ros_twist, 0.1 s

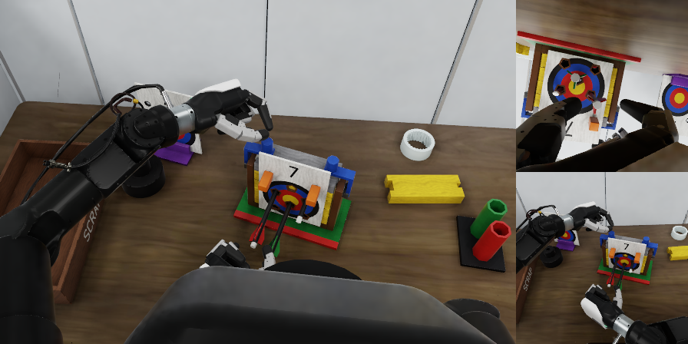R 391 50 80, 92 -23 -30, 18 97 -19, 42, tips -5 109 185, -5 170 180, -14 122 115, -33 124 111, -52 128 109. L 557 23 204, -30 -87 -39, 95 -32 -1, 5, tips 9 132 174, 7 155 172, 17 123 114, 36 124 110, 55 128 108. Camera -3 21 815, 61 2 -79, 4 -100 0

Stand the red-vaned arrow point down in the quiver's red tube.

right_twist: {linear: {x: 0.000, y: 0.000, z: 0.000}, angular: {x: -0.02, y: -0.02, z: 0.00}}
right_gripper: {position: 0.042}
right_thumb: {thumb_x: 0.000, thumb_y: 0.000, thumb_z: 0.000}
right_index: {index_x: 0.000, index_y: 0.000, index_z: 0.000}
right_middle: {middle_x: 0.000, middle_y: 0.000, middle_z: 0.000}
right_ring: {ring_x: 0.000, ring_y: 0.000, ring_z: 0.000}
right_little: {little_x: 0.000, little_y: 0.000, little_z: 0.000}
left_twist: {linear: {x: 0.003, y: 0.005, z: -0.019}, angular: {x: -0.03, y: 0.00, z: 0.02}}
left_gripper: {position: 0.003}
left_thumb: {thumb_x: 0.000, thumb_y: 0.000, thumb_z: 0.000}
left_index: {index_x: 0.000, index_y: 0.000, index_z: 0.000}
left_middle: {middle_x: 0.000, middle_y: 0.000, middle_z: 0.000}
left_ring: {ring_x: 0.000, ring_y: 0.000, ring_z: 0.000}
left_little: {little_x: 0.000, little_y: 0.000, little_z: 0.000}
